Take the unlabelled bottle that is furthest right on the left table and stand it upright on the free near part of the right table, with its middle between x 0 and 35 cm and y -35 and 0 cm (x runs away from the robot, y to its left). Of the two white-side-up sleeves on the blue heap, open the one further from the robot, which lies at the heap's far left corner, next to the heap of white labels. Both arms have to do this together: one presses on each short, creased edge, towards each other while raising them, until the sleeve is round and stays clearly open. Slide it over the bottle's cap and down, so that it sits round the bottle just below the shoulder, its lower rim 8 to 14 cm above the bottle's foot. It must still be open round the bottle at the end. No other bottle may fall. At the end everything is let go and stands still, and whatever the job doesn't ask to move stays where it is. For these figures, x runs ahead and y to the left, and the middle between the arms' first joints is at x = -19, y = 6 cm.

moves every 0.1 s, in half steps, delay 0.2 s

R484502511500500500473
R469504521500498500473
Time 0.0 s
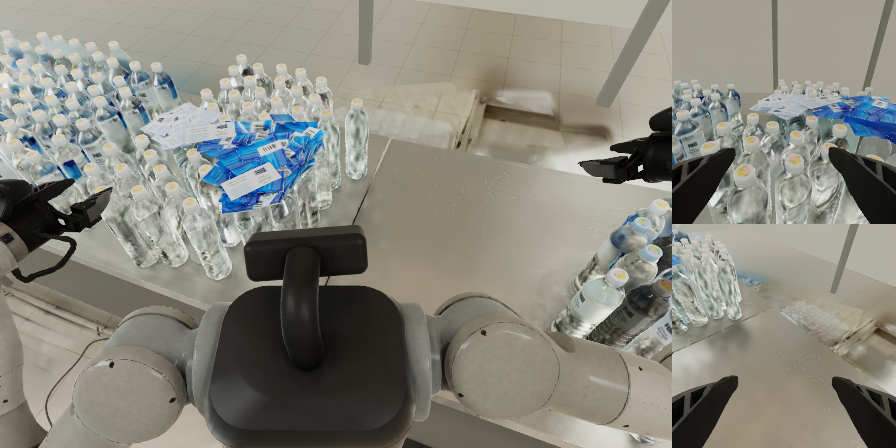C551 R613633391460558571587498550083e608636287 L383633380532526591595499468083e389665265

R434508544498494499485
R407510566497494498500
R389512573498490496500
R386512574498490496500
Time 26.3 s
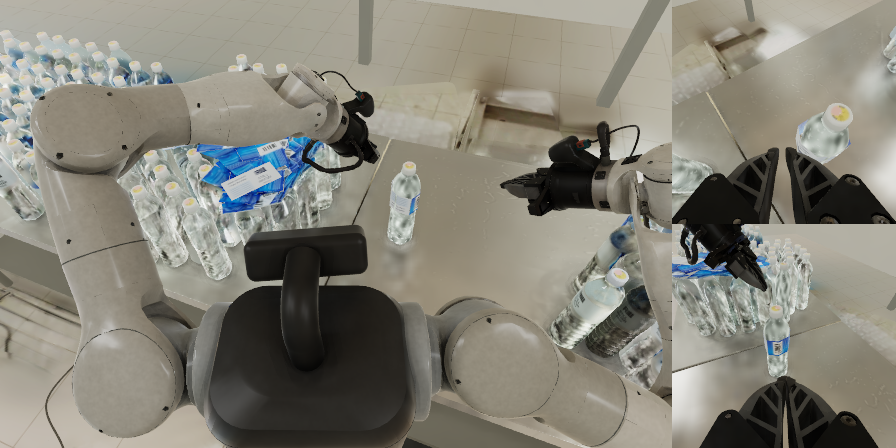C551 R569638379440556557569500573000e604641275 L515650415555577534554500416007e420579346

hold
hold
hold
hold
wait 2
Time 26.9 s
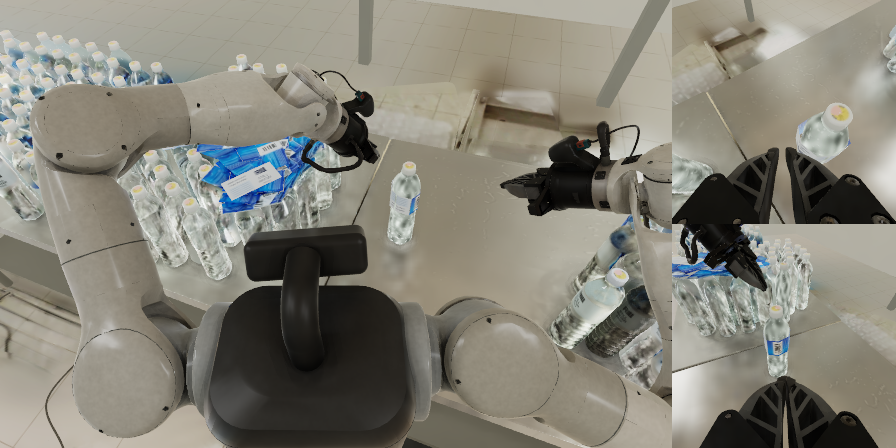C551 R569638379440556557569500573000e604641275 L515650415555577534553500415007e420579346

hold
hold
hold
hold
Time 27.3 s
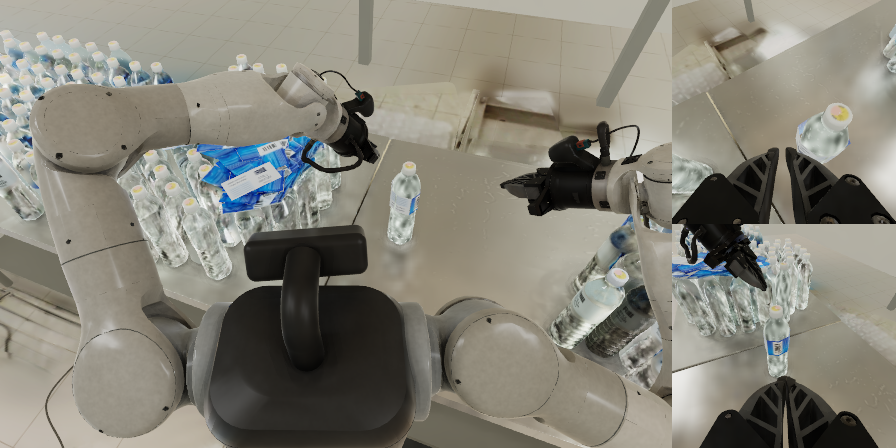C551 R569638379440556557569500573000e604641275 L515650415555577534553500415007e420579346

done
